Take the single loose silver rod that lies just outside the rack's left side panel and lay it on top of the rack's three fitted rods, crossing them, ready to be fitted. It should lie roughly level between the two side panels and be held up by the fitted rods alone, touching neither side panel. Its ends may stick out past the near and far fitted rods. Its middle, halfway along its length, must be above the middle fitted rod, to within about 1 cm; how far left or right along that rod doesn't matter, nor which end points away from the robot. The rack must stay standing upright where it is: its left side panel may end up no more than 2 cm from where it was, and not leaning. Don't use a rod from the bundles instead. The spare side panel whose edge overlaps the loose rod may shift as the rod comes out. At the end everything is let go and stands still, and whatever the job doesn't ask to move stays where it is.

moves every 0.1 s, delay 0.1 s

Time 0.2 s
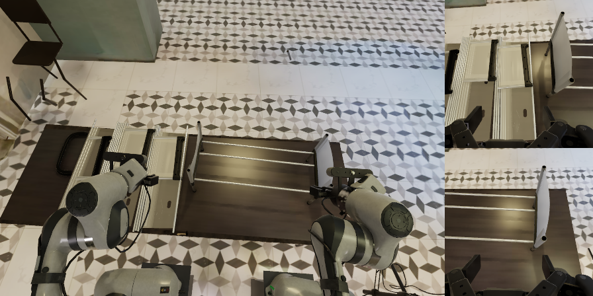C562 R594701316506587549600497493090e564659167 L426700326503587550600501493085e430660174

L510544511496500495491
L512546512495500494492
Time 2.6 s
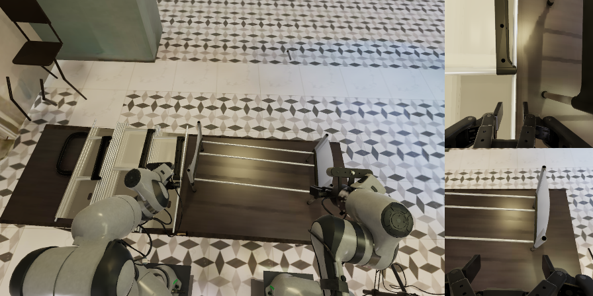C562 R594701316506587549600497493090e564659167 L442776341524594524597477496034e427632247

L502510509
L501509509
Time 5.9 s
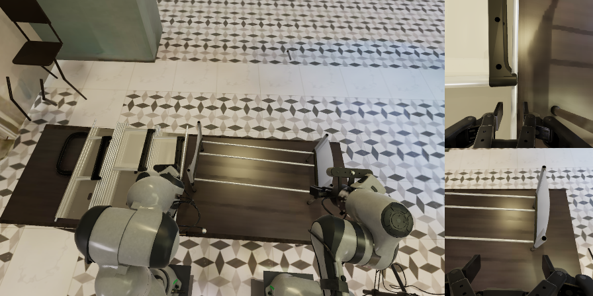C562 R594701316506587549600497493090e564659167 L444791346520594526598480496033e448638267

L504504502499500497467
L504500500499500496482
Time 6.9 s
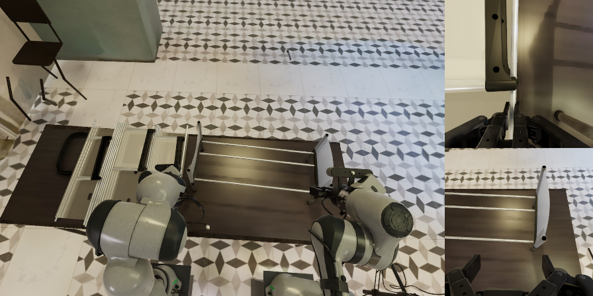C562 R594701316506587549600497493090e564659167 L445793347521594525598479496010e450639269

L512497497
L513489497
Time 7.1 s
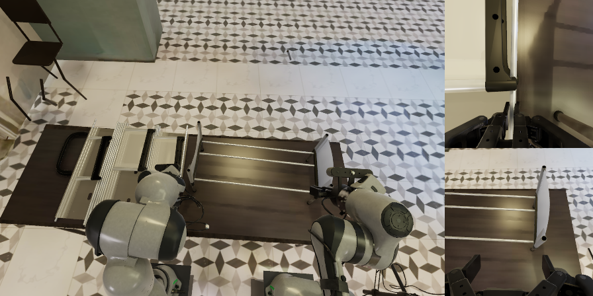C562 R594701316506587549600497493090e564659167 L445793347522594525598479496010e450639269

L511482497
L508467496
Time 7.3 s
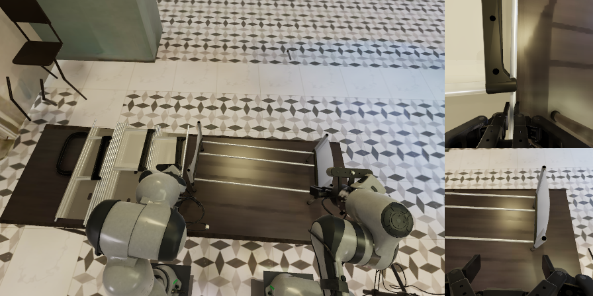C562 R594701316506587549600497493090e564659167 L446793348522594525598479495010e450639269

L505453496
L504438493
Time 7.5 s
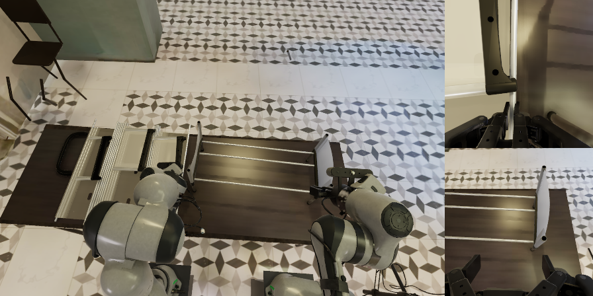C562 R594701316506587549600497493090e564659167 L447789349520595523598480495010e447637266

L505428491502498497490
L507442488503498496490e430482435
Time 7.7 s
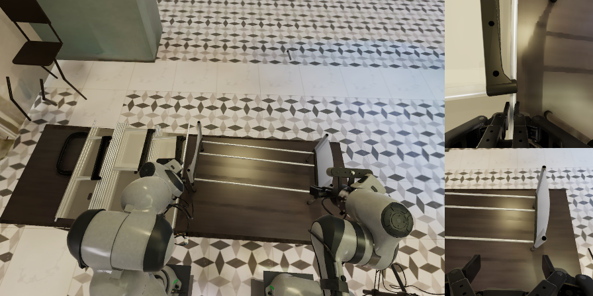C562 R594701316506587549600497493090e564659167 L447782350519596522598482495010e440635260

L506457488504498495490e447489449
L506473488503499496490
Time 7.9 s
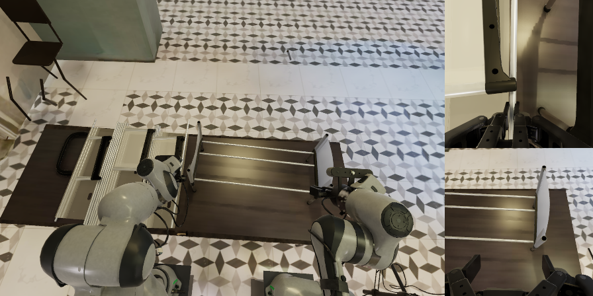C562 R594701316506587549600497493090e564659167 L447776350520595523598481495010e434633254

L507487488501499497490
L507496490
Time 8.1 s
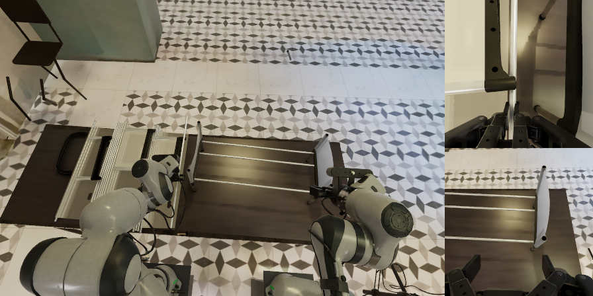C562 R594701316506587549600497493090e564659167 L446772349522594525598478495010e429632249

L507498493
L506498495
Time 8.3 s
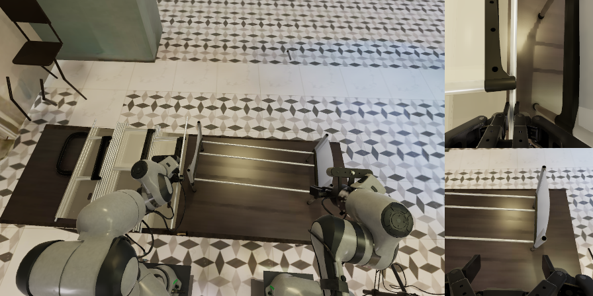C562 R594701316506587549600497493090e564659167 L447771348523594525597478495010e428632248

L505497496
L504497496
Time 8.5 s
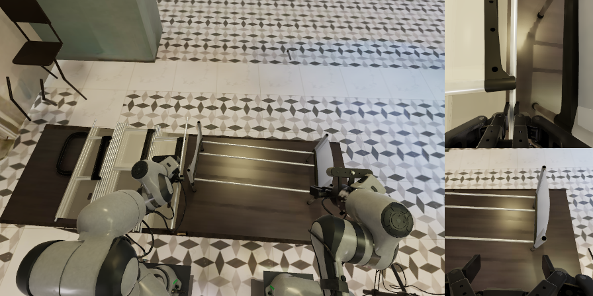C562 R594701316506587549600497493090e564659167 L447772348523594525597478495010e428632248

L504497496
L504497496
L504497496
L504497496
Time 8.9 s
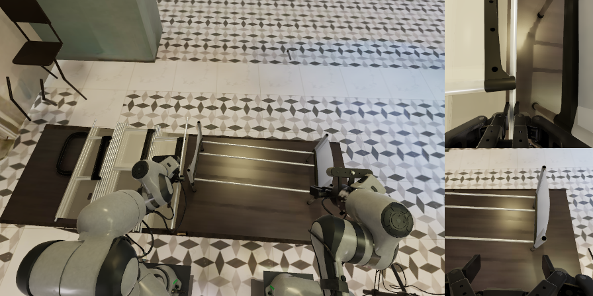C562 R594701316506587549600497493090e564659167 L447772348522594524597478496010e428632248

L503497497
L502497498
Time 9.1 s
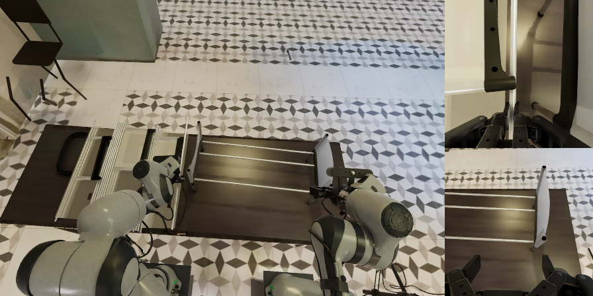C562 R594701316506587549600497493090e564659167 L448772347522595524598478496010e428632248

L501497499
L500498499
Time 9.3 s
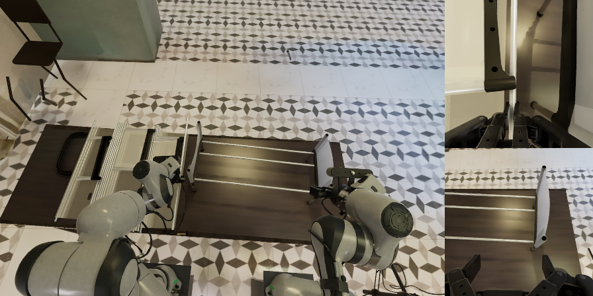C562 R594701316506587549600497493090e564659167 L448771347522594524598478496010e428632247

hold
hold
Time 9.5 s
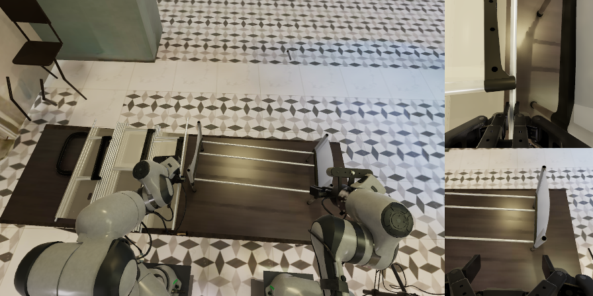C562 R594701316506587549600497493090e564659167 L448771347522594524597478496010e427632247

hold
L500498500
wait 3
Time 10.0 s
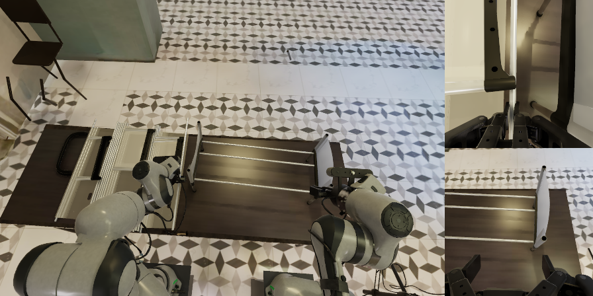C562 R594701316506587549600497493090e564659167 L448771347522594524597478496010e427632247

hold
hold
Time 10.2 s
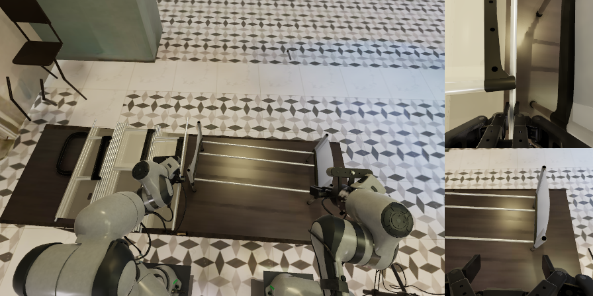C562 R594701316506587549600497493090e564659167 L448771347523594524597478496010e427632247

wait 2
L499507499
L499513498
L499525496
L499536495
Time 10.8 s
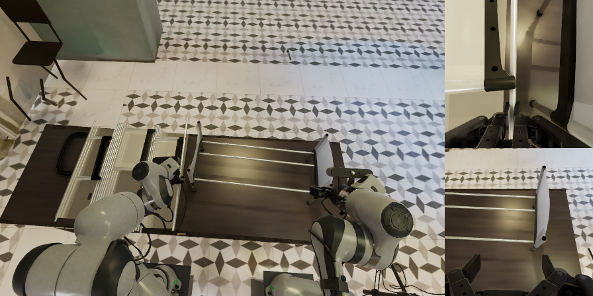C562 R594701316506587549600497493090e564659167 L448772346524594525597476497010e427632247

L498544496501502503490
L495546499501502505490
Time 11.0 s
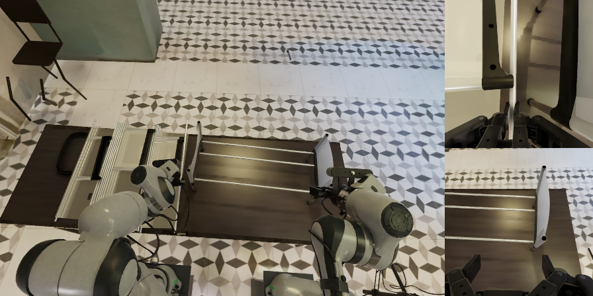C562 R594701316506587549600497493090e564659167 L450777343528593525596472498010e430632250

L493539505500502507490
L493533512500502500490
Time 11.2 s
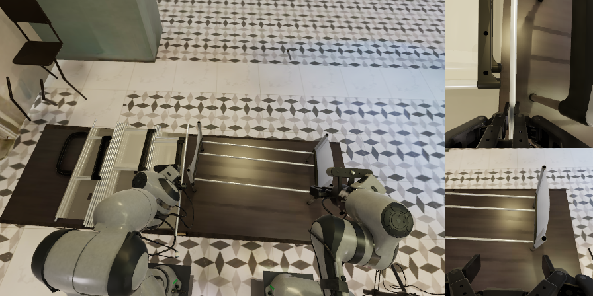C562 R594701316506587549600497493090e564659167 L449782340527593525596473497010e435633255

L496527514500502493490
L498520514501503491490
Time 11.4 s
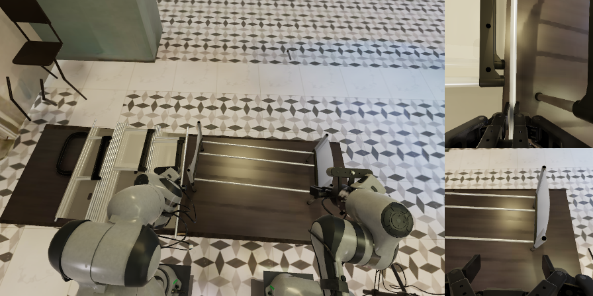C562 R594701316506587549600497493090e564659167 L450786340529593524596470497010e440634259

L495515515501502487490
L496511515501502482490
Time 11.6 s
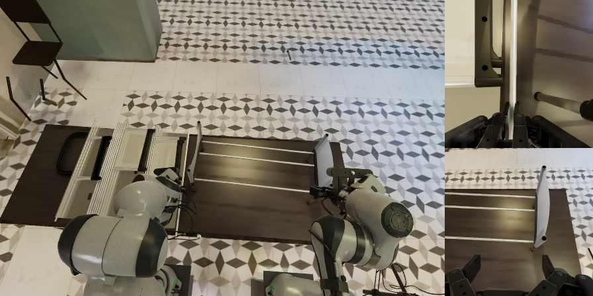C562 R594701316506587549600497493090e564659167 L450788340534591523594466497010e441635261

L497508515501502478490
L495507516502501476490
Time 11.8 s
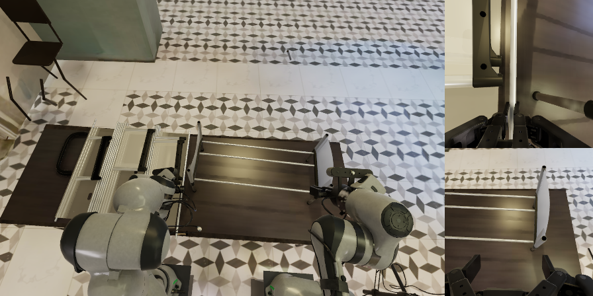C562 R594701316506587549600497493090e564659167 L451789339546586520588453497010e441636264

L496506516503501477490
L498507516503501478490
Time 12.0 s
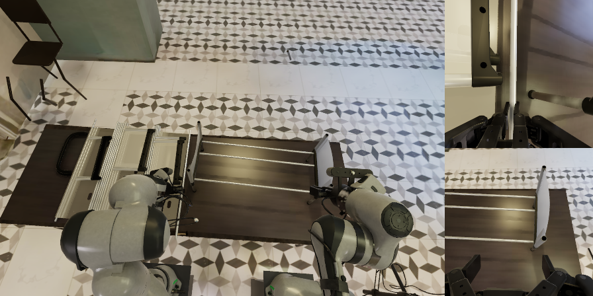C562 R594701316506587549600497493090e564659167 L451788339558579520581441497010e441637268

L501509515503501486490
L502510515503500494490
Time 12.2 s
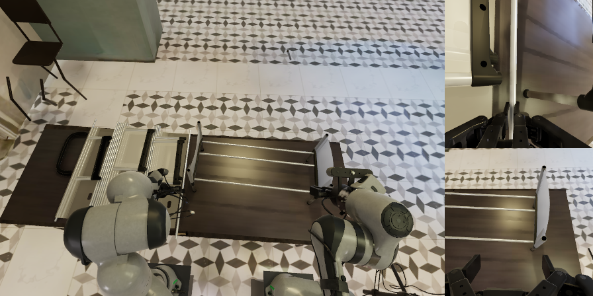C562 R594701316506587549600497493090e564659167 L451788339567572520574432497010e441639272

L504510515504500499490
L505508515504500501490
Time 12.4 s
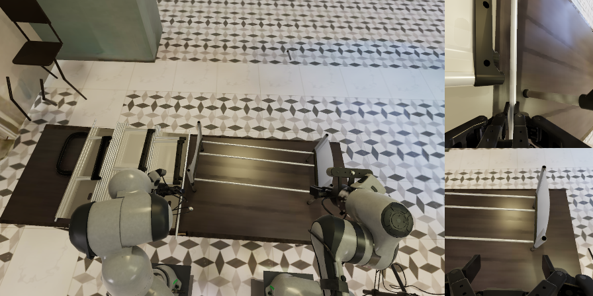C562 R594701316506587549600497493090e564659167 L451789339568571519573431498010e441640274

L504506514505501501490
L502506514505501501490
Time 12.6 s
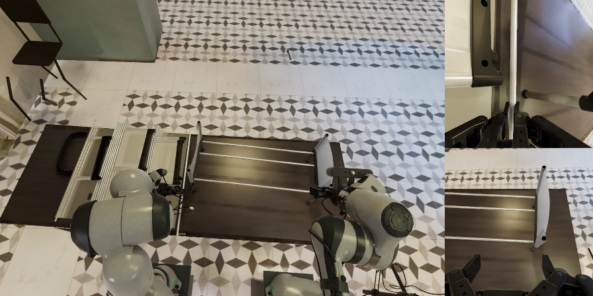C562 R594701316506587549600497493090e564659167 L452789339568571519572431498010e441640274

L501506514505500501490
L501506514505500501490
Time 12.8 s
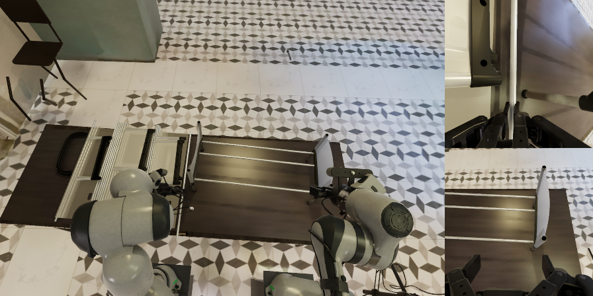C562 R594701316506587549600497493090e564659167 L452789339568571519572431498010e441640274

L500506514505500501490
L500506513505501501490
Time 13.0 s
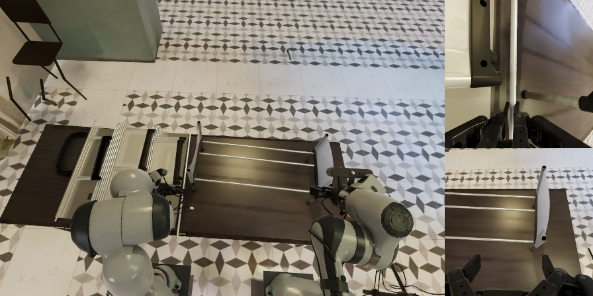C562 R594701316506587549600497493090e564659167 L452789339568571520572431498010e441640274

L500506513504501501490
L500506513504501501490
L500506513504501501490
L500506513504501501490
L500507513504501501490
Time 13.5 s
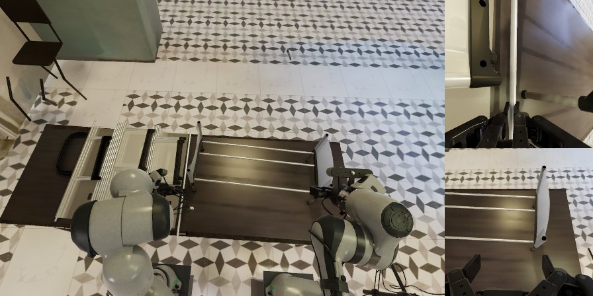C562 R594701316506587549600497493090e564659167 L453789339568570520572431497010e441640274

L499507512504500502490
L499508508502500502490
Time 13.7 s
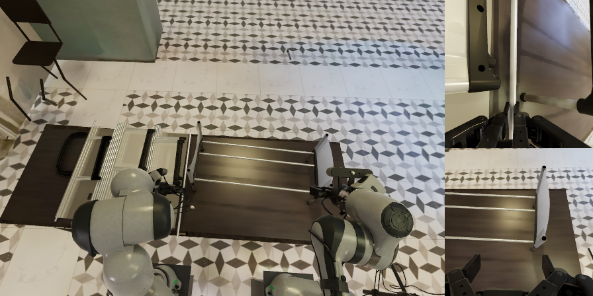C562 R594701316506587549600497493090e564659167 L453789341568570521572431496010e442641275

L499506505
L499505505
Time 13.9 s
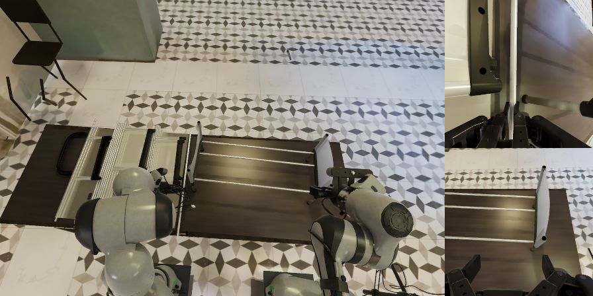C562 R594701316506587549600497493090e564659167 L453789341568570521572431496010e443641275

L499504505
L499503505
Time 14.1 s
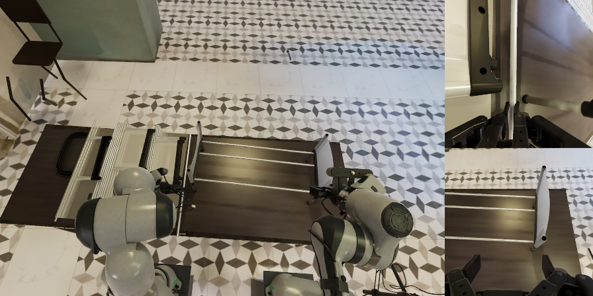C562 R594701316506587549600497493090e564659167 L453789341568570521573431496010e443641276

L499504504
L499504504
L499504504
L499504504
L499504504
L499504503
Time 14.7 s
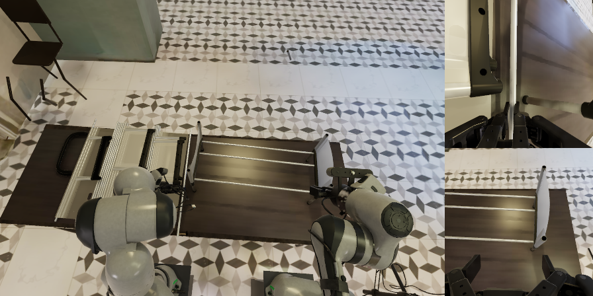C562 R594701316506587549600497493090e564659167 L453790342568570521573431496010e443641276

L499503502
L499501501
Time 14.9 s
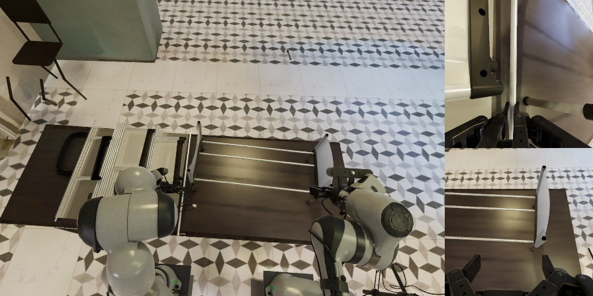C562 R594701316506587549600497493090e564659167 L453790342567571522573432495010e444642277

hold
L499498501
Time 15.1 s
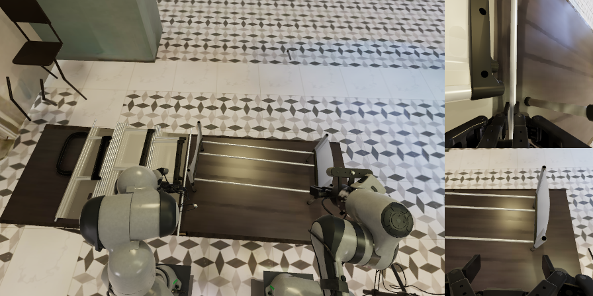C562 R594701316506587549600497493090e564659167 L453791342567571521573432495010e444642277

L499498500
L500498500
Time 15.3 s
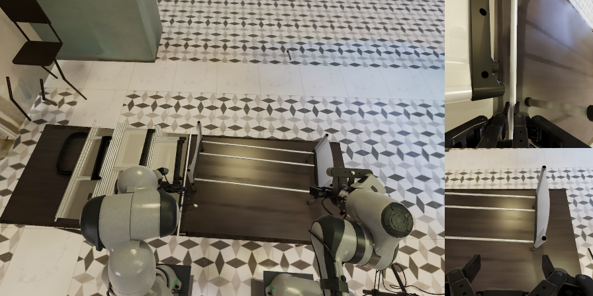C562 R594701316506587549600497493090e564659167 L452791343567571522573432495010e444642277

L500498500
L500498500
L500498499
L500498499
L500498499
L499481500
L499464500500500501490
L499441501500501503490
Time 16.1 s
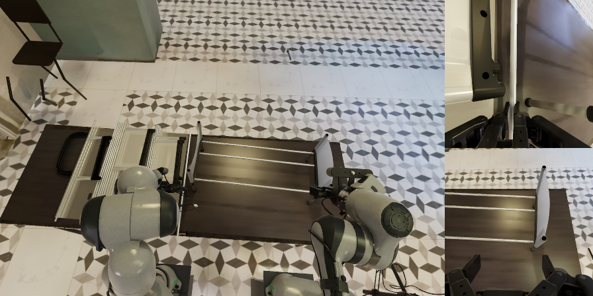C562 R594701316506587549600497493090e564659167 L452790343567571522574433495010e444642276

L500421500500500505490
L503429499501499502490
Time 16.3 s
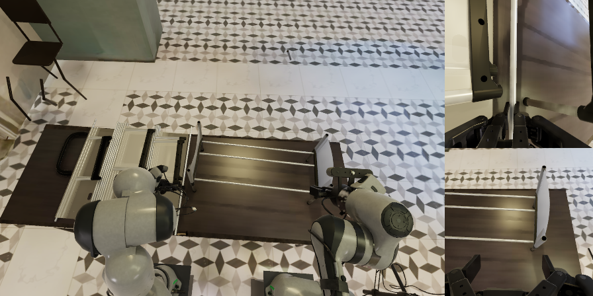C562 R594701316506587549600497493090e564659167 L451786344564574519576435494010e441639271

L505422496503497501490
L503422491502498502490
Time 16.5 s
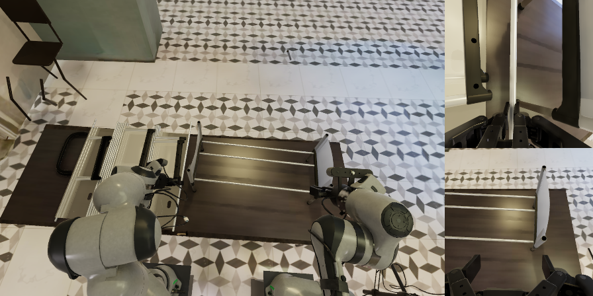C562 R594701316506587549600497493090e564659167 L451773346563575519578437494010e432634258

L501418491502498504490
L501409496503498504490
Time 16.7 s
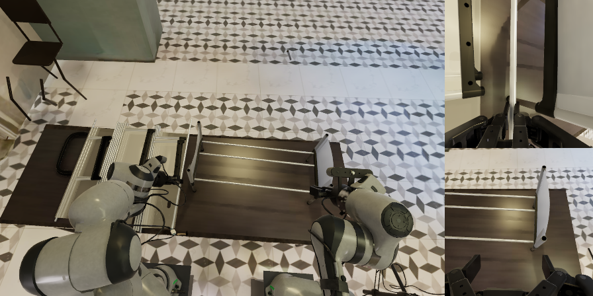C562 R594701316506587549600497493090e564659167 L451767345561577517579439495010e426632250

L499429498505498503490
L495429498505497504490
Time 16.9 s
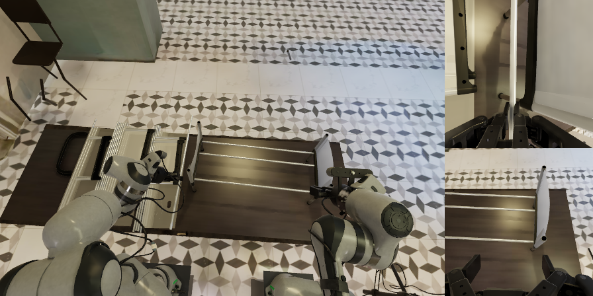C562 R594701316506587549600497493090e564659167 L452752346560578518580440494010e418632237

L494430496503498506490
L497424496502499508490
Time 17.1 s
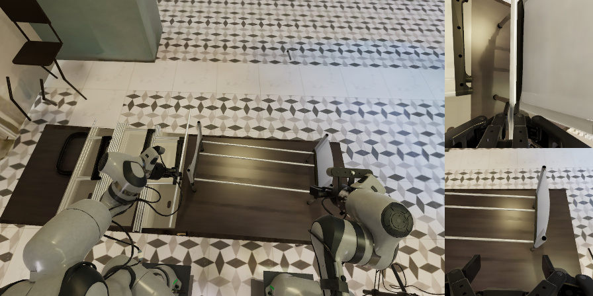C562 R594701316506587549600497493090e564659167 L452744345559579519580441494010e415633230

L499414501502499510490
L513418507503499511490
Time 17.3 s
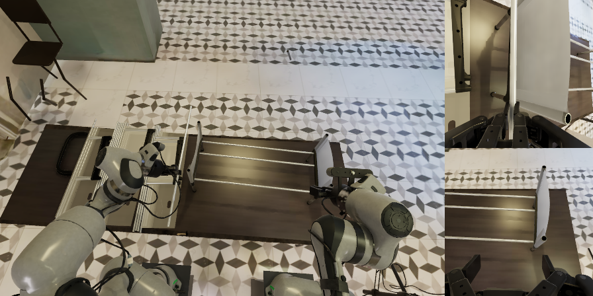C562 R594701316506587549600497493090e564659167 L454734345557580518582443493010e415634223

L526425511502498513490
L535449513502498513490
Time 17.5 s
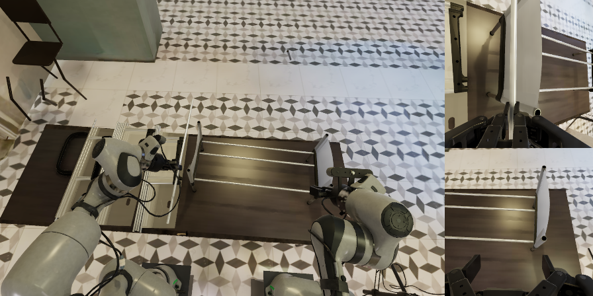C562 R594701316506587549600497493090e564659167 L458722346555582518584446492010e415634220

L539469513501498513490
L538483514501498512490
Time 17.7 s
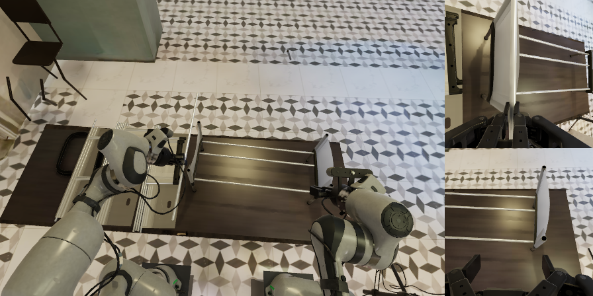C562 R594701316506587549600497493090e564659167 L465716347551584518586450491010e417634219

L525492514501498510490
L525495518502497510490
